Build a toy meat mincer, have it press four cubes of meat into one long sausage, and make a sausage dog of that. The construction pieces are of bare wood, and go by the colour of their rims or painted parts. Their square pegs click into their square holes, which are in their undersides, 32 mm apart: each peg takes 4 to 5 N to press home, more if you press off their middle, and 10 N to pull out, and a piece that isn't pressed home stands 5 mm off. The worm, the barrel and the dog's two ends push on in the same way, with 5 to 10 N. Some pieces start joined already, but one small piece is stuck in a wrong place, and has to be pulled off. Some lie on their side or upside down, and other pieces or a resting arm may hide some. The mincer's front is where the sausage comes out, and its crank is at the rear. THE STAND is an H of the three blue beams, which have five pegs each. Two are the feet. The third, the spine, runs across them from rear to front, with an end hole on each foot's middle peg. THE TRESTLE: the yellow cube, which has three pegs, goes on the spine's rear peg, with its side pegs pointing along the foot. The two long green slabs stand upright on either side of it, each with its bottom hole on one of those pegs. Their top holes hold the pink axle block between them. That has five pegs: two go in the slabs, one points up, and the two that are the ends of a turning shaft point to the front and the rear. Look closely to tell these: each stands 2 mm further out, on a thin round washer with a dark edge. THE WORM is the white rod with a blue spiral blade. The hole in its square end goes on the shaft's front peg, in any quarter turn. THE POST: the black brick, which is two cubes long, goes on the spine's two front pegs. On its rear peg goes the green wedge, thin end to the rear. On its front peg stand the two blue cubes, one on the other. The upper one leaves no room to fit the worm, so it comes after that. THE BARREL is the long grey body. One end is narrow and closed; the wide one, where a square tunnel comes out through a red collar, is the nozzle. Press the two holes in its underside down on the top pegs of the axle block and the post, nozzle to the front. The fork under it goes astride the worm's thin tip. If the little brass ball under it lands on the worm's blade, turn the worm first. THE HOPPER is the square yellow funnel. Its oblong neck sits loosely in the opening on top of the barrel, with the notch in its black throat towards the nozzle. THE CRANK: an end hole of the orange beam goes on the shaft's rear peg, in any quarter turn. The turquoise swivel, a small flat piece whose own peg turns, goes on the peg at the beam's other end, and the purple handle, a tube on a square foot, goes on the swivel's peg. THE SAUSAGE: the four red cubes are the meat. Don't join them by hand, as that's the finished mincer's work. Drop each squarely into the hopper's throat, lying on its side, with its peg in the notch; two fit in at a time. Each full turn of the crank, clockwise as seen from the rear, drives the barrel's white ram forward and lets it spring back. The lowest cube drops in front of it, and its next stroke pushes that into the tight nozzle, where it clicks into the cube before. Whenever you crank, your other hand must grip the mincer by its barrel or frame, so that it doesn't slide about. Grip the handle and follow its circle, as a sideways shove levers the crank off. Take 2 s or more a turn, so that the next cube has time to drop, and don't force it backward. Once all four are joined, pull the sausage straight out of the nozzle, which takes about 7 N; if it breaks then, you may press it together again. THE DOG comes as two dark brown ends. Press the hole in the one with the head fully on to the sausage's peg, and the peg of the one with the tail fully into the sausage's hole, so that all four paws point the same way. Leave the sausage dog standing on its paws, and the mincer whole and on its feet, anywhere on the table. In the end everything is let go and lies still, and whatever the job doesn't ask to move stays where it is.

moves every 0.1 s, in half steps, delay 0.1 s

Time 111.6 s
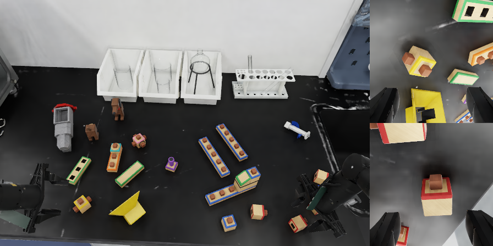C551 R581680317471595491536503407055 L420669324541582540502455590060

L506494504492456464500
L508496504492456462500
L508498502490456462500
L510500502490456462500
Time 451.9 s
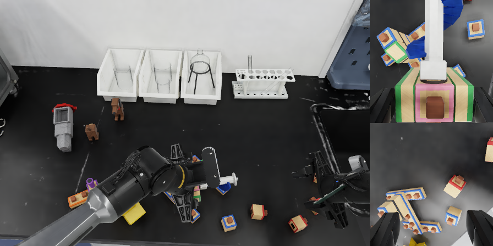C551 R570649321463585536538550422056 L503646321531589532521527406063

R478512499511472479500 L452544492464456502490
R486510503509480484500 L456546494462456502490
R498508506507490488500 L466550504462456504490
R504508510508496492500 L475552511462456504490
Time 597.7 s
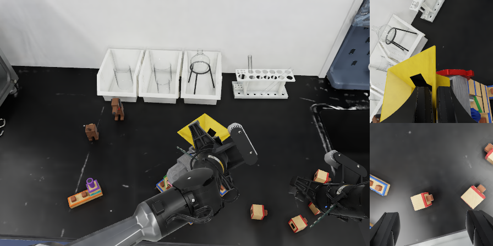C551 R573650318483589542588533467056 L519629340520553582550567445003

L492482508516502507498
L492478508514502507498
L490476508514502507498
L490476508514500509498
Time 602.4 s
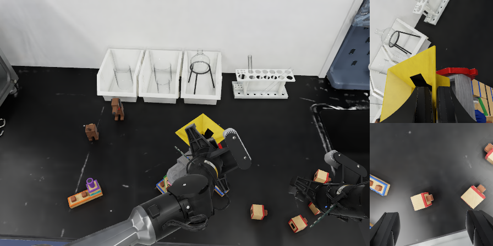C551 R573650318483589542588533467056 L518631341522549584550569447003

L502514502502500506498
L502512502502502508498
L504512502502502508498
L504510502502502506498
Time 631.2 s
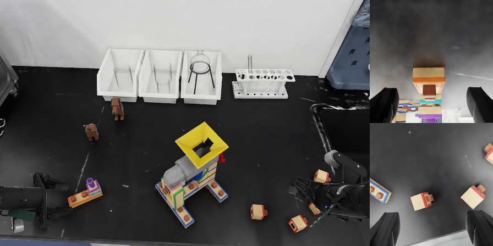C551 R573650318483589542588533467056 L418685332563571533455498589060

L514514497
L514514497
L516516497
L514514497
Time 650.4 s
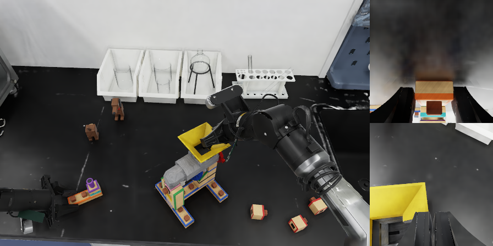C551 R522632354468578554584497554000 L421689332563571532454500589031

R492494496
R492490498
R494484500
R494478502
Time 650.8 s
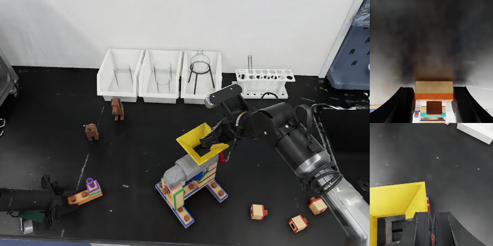C551 R522630354468578553584497555000 L421689332563571532454500589031

R494480502
R494482502
R496492502
R496498502
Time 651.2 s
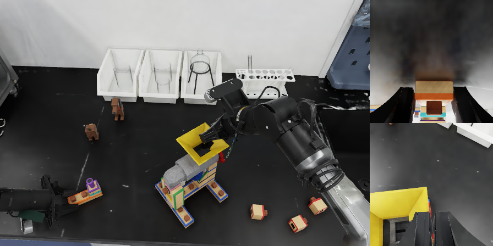C551 R521626354468578553584497555000 L421689332563571532454500589031

R496502502
R496502502
R496502502
R496502504
R496502504
R496502504
R496500502
R496500502
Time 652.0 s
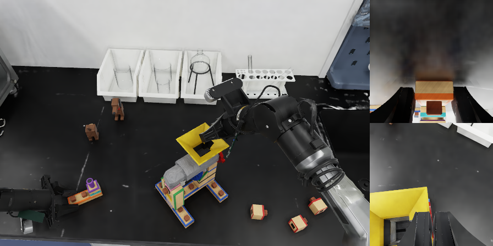C551 R521626354468578553584497555000 L421689332563571532454500589031

R496502502
R496502502
R496502502
R500496500 L500496502
R502494496 L500490502
R524488491498504500514 L502474504504502502490
R543482486498508500505 L504462506506504506490
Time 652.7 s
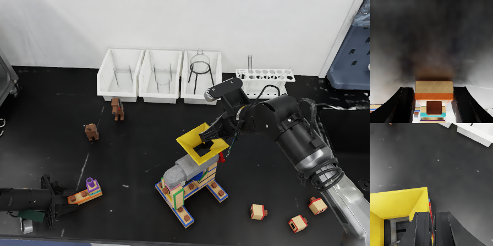C551 R522626354468579553584498554004 L421688333563570533454500589031

R569486487498514500500 L508460510510510510490
R584494492498518502500 L515466511515514511490
R588504496498518500506 L517472511517516511490
R588510502498518502510 L517476511519518513490
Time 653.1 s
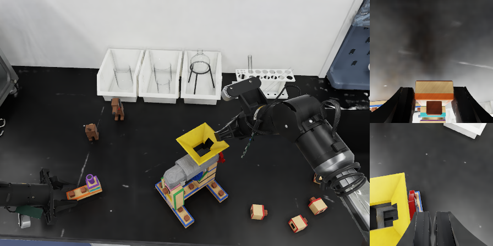C551 R534625352473580554588498547002 L422682334561571534460492591031

R586512504500518504509 L517480513521520515490
R584516506502518504500 L519482513523520515490
R562512505502514502500 L513486511519516513490
R562518505502512502512 L513486513519516513490
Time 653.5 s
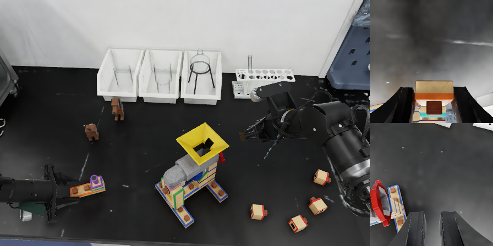C551 R549627352478580556593499537011 L425679335561572534471480594031

R566524503504514504512 L515486515521516515490
R572528503504514504506 L517486517523518517490
R560540499506510506515 L521482519529522519490
R548548494508506506514 L525482521531526521490
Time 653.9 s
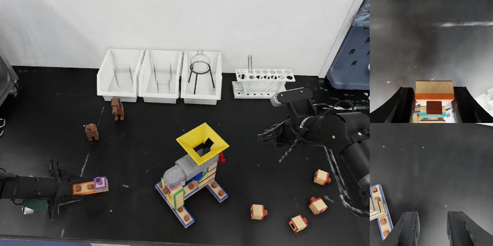C551 R560632351482579559596500529030 L428677336560573534484469594031

R509554486510496504510 L529480521535528522490
R475556481510488502500 L531482519535528524490
R443544481508482502500 L527484517531524521490
R423536482506478502500 L523488515527522519490
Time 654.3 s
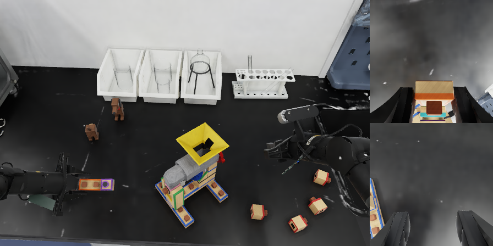C551 R560641347479576561594499533039 L433674338558573536505453588031

R415528482506476502500 L519490515525518517490
R439520487504482502500 L511494514519512513490
R439518489502482502500 L511494512519512513490
R429518487502480502500 L515492511521512513490
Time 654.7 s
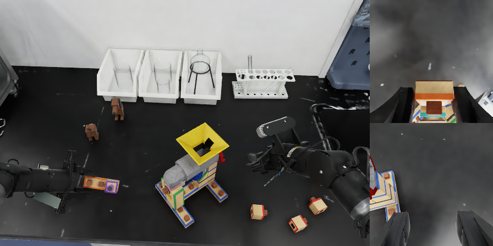C551 R548644344471575560589498545039 L436672338558573536517446582031

R415522484502476500500 L519490511523516515490
R435522487500484500500 L513492511519512511490
R440530493498486500500 L517492511523516515490
R436536497498486500500 L525490511527522517490
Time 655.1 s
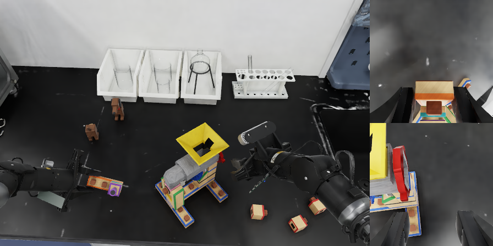C551 R537644341465573558584497555039 L440671338558573536529440575031

R448536502498488500500 L531486511533528520490
R464530508498494502500 L533486510535528522490
R482520509 L533486510535528522490
R490514506 L532486508535530522490
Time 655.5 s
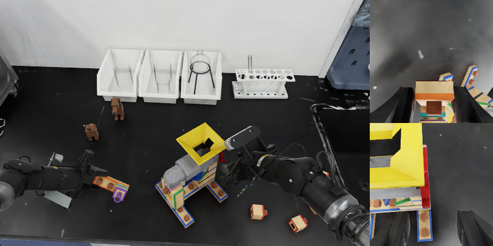C551 R531648341462574556581497559039 L446669337558572537547433557031

R492512504 L532486508535530522490
R492512504 L530488509537530522490
R494512504 L530488509537530520490
R494512504 L530488507537530520490
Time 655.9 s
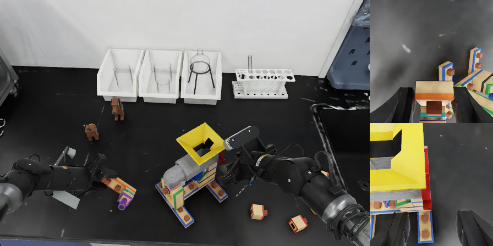C551 R530648341462574556581497559039 L452666336559572536564431533031

R494512504 L530488507537528520490
R494512504 L530488505537528520490
R494512504 L530488505537528520490
R494512504 L528488505537528522490
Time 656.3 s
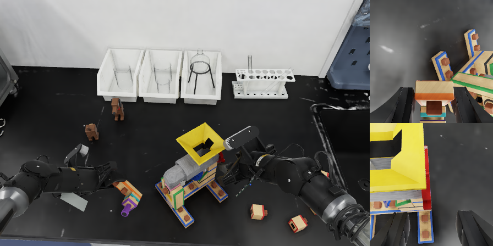C551 R530648342462574556581498559039 L459665334561571536574433507031

R496508502 L528490503537528522490
R498504500 L528492503537528520490
L528494501537530520490
L528494501537530520490
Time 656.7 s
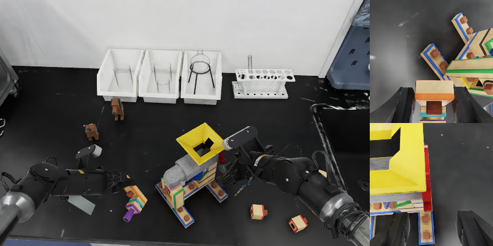C551 R530649342462574556581498559039 L465663331562570536578441480031

L528496499537528520490
L528498499537528520490
L528500497537528518490
L526502495537530518490
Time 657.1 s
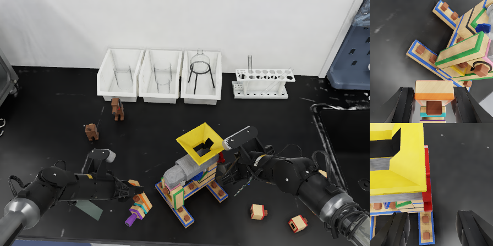C551 R530649342461574556581498559039 L470663327563570534576454455031

L526506491535530518490
L526510491533530518490
L514508499525518515490
L512508503523514513490
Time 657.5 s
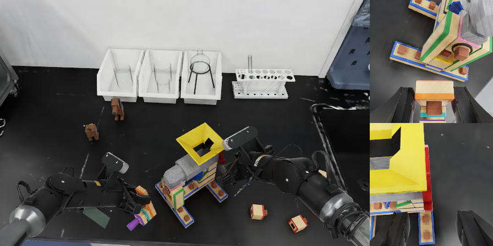C551 R530649342461574555581498559039 L475664322565570531567467434031

L510510504521512511490
L512510503521512511490
L506508508516506509490
L507506514514502507490
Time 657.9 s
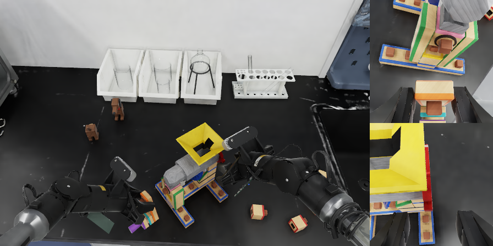C551 R530649342462574555581498559039 L478665320565570530561475425031

L507506518512500507490
L511506520512500505490
L507506520510500506490
L505506524508498506490
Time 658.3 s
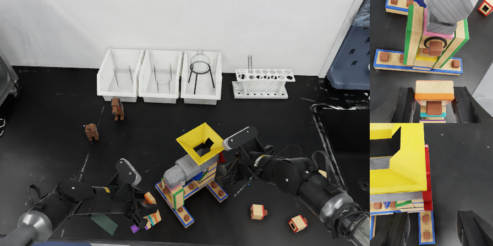C551 R530649342462574555581498559039 L480665319565570529558479422031

L503508526506494504490
L501508528506494504490
L497506528508494504490
L495504528508492504490
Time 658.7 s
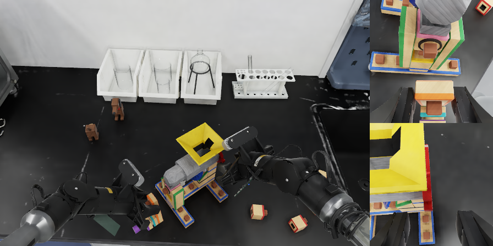C551 R530649342461574555581498559039 L481666319565570529558479421031

L495504528506492504490
L495504526506492504490
L495504526506492504490
L495504526506494504490
L495504526506492504490
L495504526506494504490
L495504526506494504490
L493504526506492504490
L493504526506492504490
L495504526506494504490
R498500500 L495504526506494504490
R496500500502498500500 L495504526506492504490
R492506504 L495504526506492504490
R490510508504498500500 L495504526506494504490
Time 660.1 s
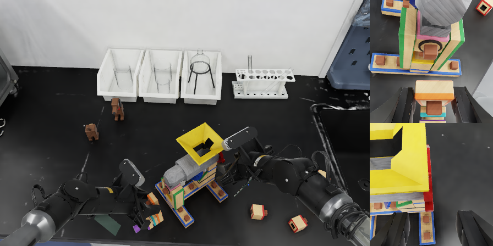C551 R529649342461573556581498559039 L481666319565570529558480421031

R490510508 L493504526506492504490
R492510508 L493502526506492504490
R492510508 L493504526506492504490
R492510510502498500500 L493504526506492504490
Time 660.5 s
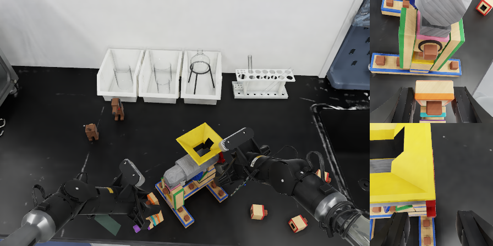C551 R528651343461573556580497560039 L481666319565570529558480421031

R494508508 L493504526506494504490
R496504508 L493504526506494504490
R496502506 L493504526506492504490
R498502504 L493504526506492504490
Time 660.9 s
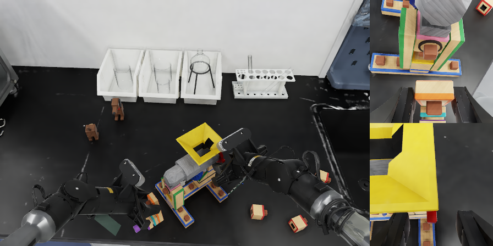C551 R527653344460573556580497560039 L481666319565570529558480421031

L493504526506492504490
R498496502 L493504526506492504490
L493504526506492504490
R498496502 L493504526506494504490
L493504526506492504490
R500496502 L493504526506492504490
R500496502 L493504526506492504490
R500494502 L493504526506494504490
R500494502 L493504526506494504490
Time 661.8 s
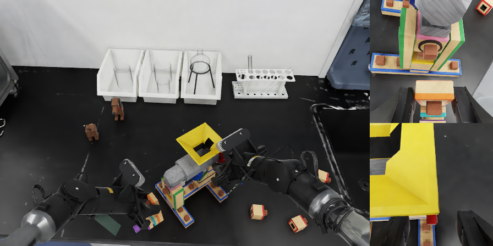C551 R527654344460573556580497560039 L481666320565570530558480421031

R500494502 L495502522504494502490
R500494502 L497500520504494502490
R500494502 L497500518504494502490
R500496500 L495500518504494502490
R500496500 L497502518504496502490
R500494502 L497500518504496502490
R500496502 L497500518504494502490
R500496502 L497500518504494502490
R500494502 L497502518504496502490
R500494502 L497502518504496502490
R500496502 L497502518504496502490
R500496502 L497500516504494502490
R500494502 L497500516504494502490
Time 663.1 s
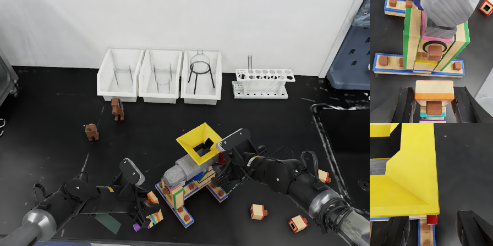C551 R527654344460573556580497560039 L481666320564570531559480422031

R500496502 L497500514504496502490
R500496502502500500461 L497500512
R500496500502500500461 L499500512
R500496500502500500477 L499500512
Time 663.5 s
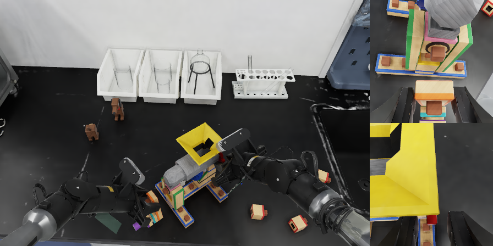C551 R527654345460573556580497560009 L481666321564570531559481422031

R500496500502500500493 L499500512
R500496500502500500493 L499500512
R500496500502500500493 L497500512
R500496500 L498500508
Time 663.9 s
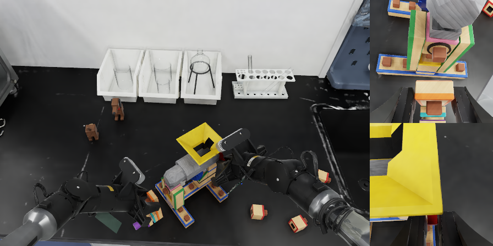C551 R527654345460573556580497560009 L481666322563570532560481422031

R500496500 L498500504
L498500504
hold
hold
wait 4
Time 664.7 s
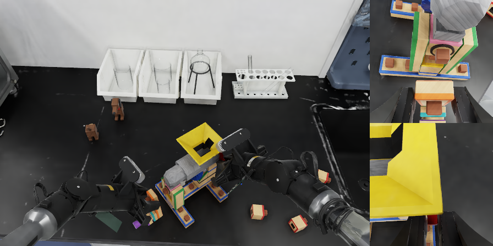C551 R527654345460572557580497560009 L481666322563570533560482422031

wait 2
L504498498
L508496496500502498490
L512494495
L516492497
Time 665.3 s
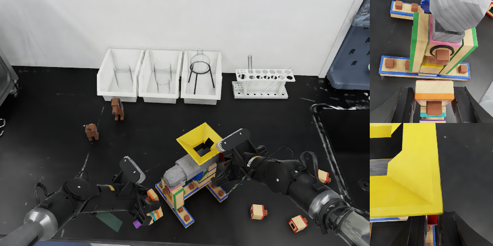C551 R527654345460572557580497560009 L481666322563570533560482422031

L514494497
L514494501
L512496505500498498490
L510496506
